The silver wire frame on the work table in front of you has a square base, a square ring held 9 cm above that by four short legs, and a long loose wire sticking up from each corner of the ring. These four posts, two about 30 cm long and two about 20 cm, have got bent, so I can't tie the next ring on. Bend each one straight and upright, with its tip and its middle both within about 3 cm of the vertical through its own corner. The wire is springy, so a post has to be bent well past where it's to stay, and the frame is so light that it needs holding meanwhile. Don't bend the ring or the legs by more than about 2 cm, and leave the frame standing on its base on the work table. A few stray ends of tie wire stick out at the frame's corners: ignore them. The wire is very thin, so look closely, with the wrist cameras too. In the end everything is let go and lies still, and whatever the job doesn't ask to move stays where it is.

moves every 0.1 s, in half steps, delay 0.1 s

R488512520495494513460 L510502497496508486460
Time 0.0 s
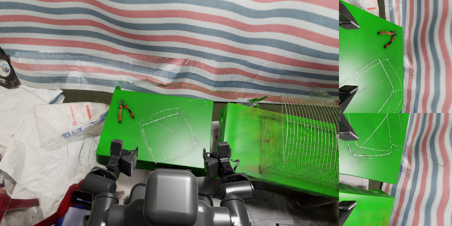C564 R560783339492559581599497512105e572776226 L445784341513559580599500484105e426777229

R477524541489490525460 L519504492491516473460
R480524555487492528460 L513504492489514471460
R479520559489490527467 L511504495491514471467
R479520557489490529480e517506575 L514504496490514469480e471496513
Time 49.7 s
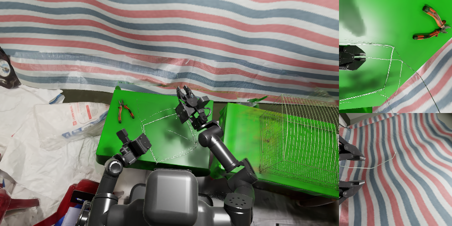C564 R516759414458492590584534542043e583762290 L465817360529568568578442525004e417777245

R498502498
hold
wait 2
R508500481
R514502468
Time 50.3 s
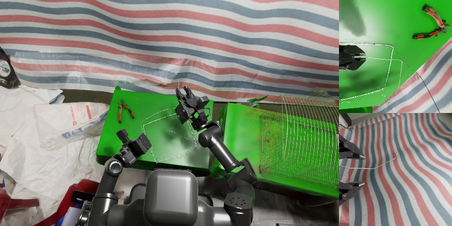C564 R516758413457492590584533543044e584763289 L465817360529568568578442525004e417777245

R518508466e520514465
R512508478e507512477
R512504482
R512504482
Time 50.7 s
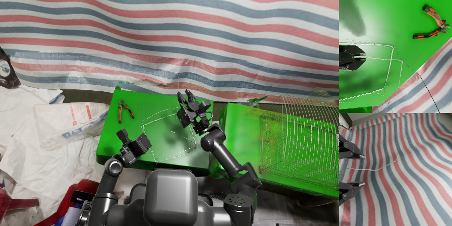C564 R518759408457492590584533543044e587764285 L465817360529568568578442525004e417777245

R512504484
R510504487
R511502489
R511502489
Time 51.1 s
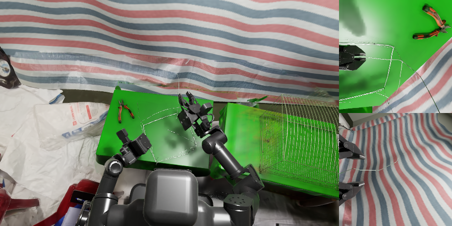C564 R519760405457492590584533544044e590764282 L465817360529568568578442525004e417777245

R511502489
R509502489
R507502493
R506502499
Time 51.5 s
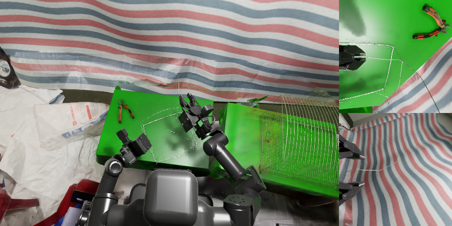C564 R520760402456492590584533544044e591764281 L465817360529568568578442525004e417777245

R504500502
R504500502
R504500502
R504500502
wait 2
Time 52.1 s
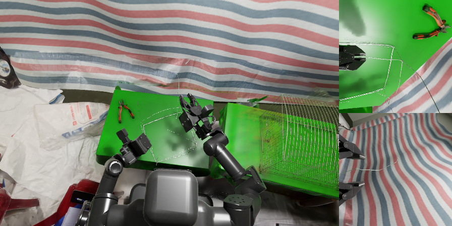C564 R521760403457492590584534543044e592764281 L465817360529568568578442525004e417777245

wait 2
R493498513487496493500
R487496526474492487500
R486476532474488485500
R486472534474488483500
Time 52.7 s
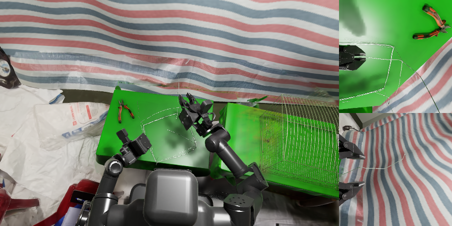C564 R519762406452510587584535542044e593759286 L465817360529568568578442525004e417777245

R488474536474490483500
R488474538474490483500
R485478540474490483500
R481478543474488483500
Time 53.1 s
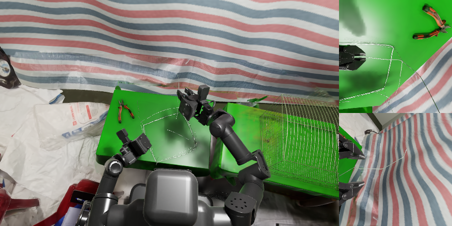C564 R516760412449535579585534540044e591749298 L465817360529568568578442525004e417777245

R473492545483492490500
R472500550494498497500
R479512527498498496460
R491506507500498498460
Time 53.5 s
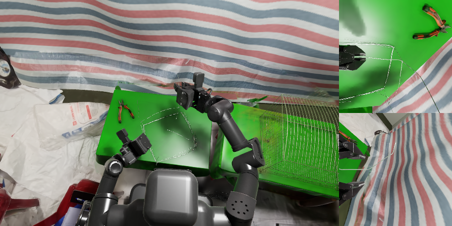C564 R511761420448543573585534541033e585742308 L465817360529568568578442525004e417777245

R498498500500500498467
R500500500500500498487
hold
hold
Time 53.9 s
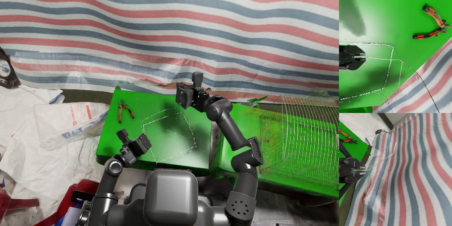C564 R512761420448544574585533540001e584742308 L465817360529568568578442524004e417777245

hold
R500496496513500507499
R501492494526500515499
R507500487530500517500
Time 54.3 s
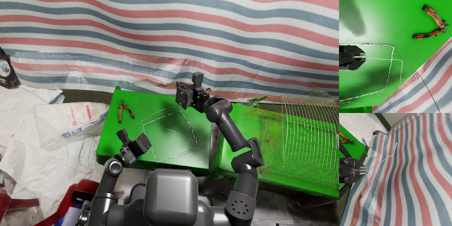C564 R511758420446533577583533544001e585745305 L465816360529567568578442525004e417777245

R508504485530500517500
R508504485528502517500e495556456
R508506485528502517500e487552459
R507504487528500519500
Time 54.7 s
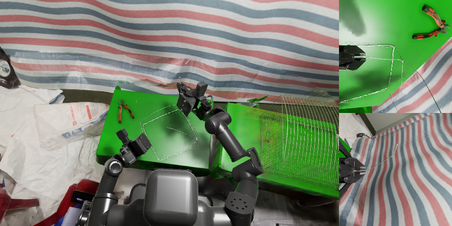C564 R512757418443508582579531552001e586754298 L465816360529568568578442525004e417777245

R509506489528500517500
R509506489528502517500
R509506489528502519500
R509508489528502519500
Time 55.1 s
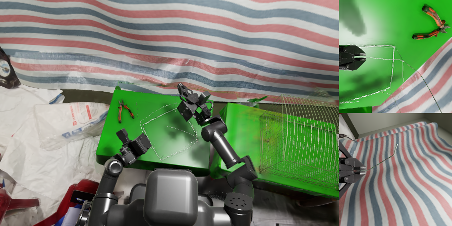C564 R513755415443482580575528560001e580761294 L465816360529568568578442525004e417777245

R511510491528504517500
R509510495515504510500
R506510501
R503504508487500493500
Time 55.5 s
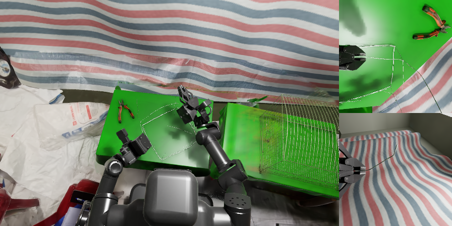C564 R514756414446468578574526562001e574763293 L465817360529568568578442525004e417777245

R499504510474500487500
R495500509470500483500
R493500507470498483500
R491502507470498481500
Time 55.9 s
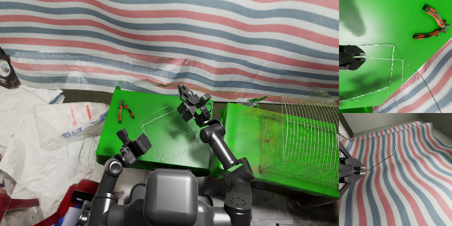C564 R513757416444490582577531556001e581760294 L465817360529568567578442524004e417777245

R493502509472498481500
R496500502485498490540
R500498500496500497540
R500504500498500500535
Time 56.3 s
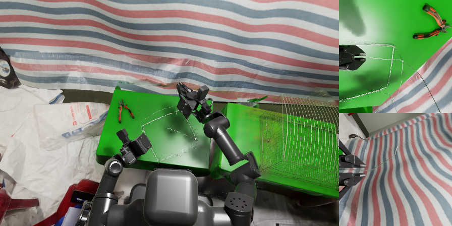C564 R513758417443505582579532552029e585756296 L465817360529568568578442524004e417777245

R500502500500500500516
R502502500500500500505
hold
hold
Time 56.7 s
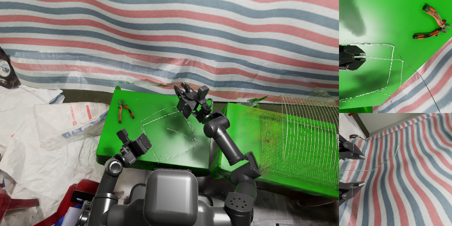C564 R513758417443505582579532553044e586756295 L465817360529568568578442524004e417777245

hold
R512500484
R521498471
R524500469
R514500480
R510500485
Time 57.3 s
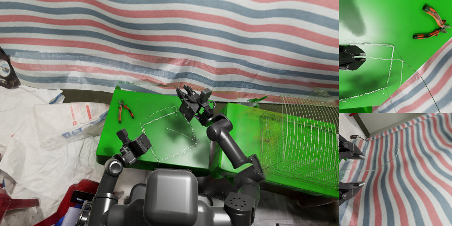C564 R516757412443505582579532553044e590757292 L465817360529568568578442524004e417777245

R512498484
R514500484
R512500486
R509500489
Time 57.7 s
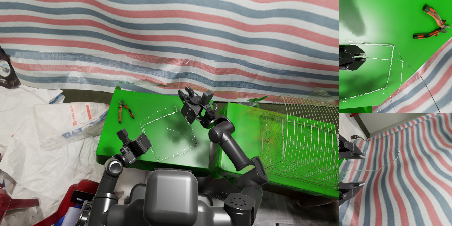C564 R518757409443505582579532553044e593757290 L465817360529568568578442524004e417777245

R509498491
R509498489
R511498489
R507500493
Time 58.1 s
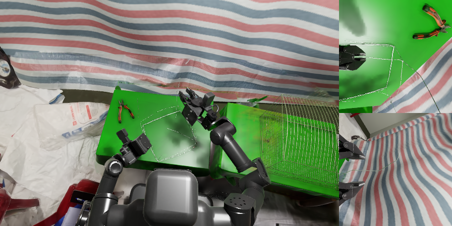C564 R519757407443505582579532553044e595757288 L465817360529568568578442524004e417777245

R504500500
hold
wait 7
R497512478496498486500
R495524458492494471500
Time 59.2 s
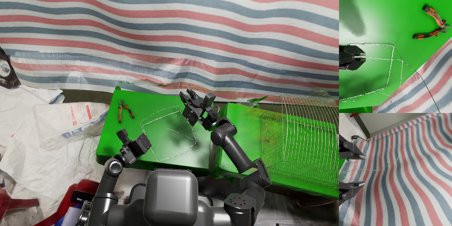C564 R520758406443508582580530552044e597756287 L465817360529568568578442524004e417777245

R490528447492490465500
R490524449492490465500
R490522449494490464500
R490522449494488464500
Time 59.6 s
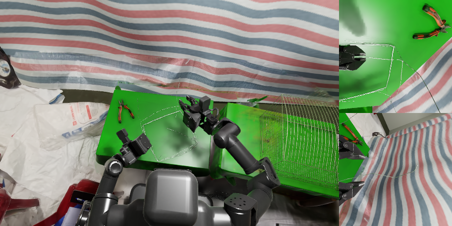C564 R519765396443528577582514555044e603751286 L465817360529568568578442524004e417777245

R490526449492488465500
R492524449492490467500
R492522449492490467500
R492524449492490465500
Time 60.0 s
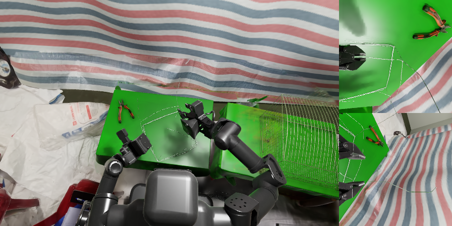C564 R518771385447547571580498561044e606746288 L465817360529568568578442524004e417777245

R492522451494490464500e492490519
R490522449494490466500e484494522
R488520451492490467500
R488520451492488467500
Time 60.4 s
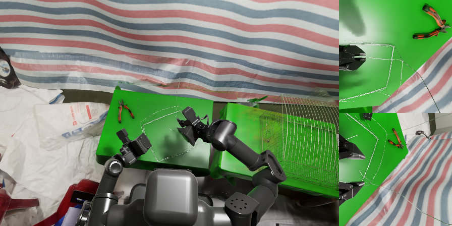C564 R517777375458564564573483566044e604744292 L465817360529568568578442524004e417777245

R488520451492488467500
R490522451492490467500
R489520455494490468500
R490518463495492474500
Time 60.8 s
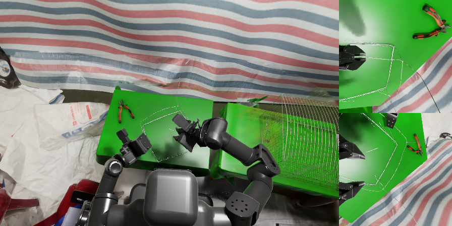C564 R516782365470576558563470572044e599743298 L465817360529568568578442524004e417777245

R492514471495494478500
R496508484497496488500e499468522
R497506488497496492500e507458523
R509508491498498486500
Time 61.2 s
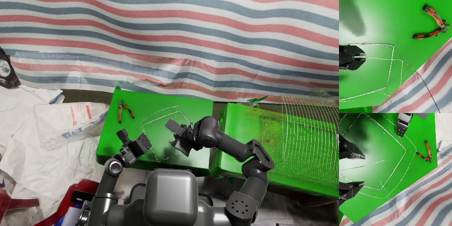C564 R514784360476581554558467575044e594741303 L465817360529568568578442524004e417777245

R503508488498496486500
R497508488499496490500e496472519
R499506490499498492500e502464518
R505506493499498490500
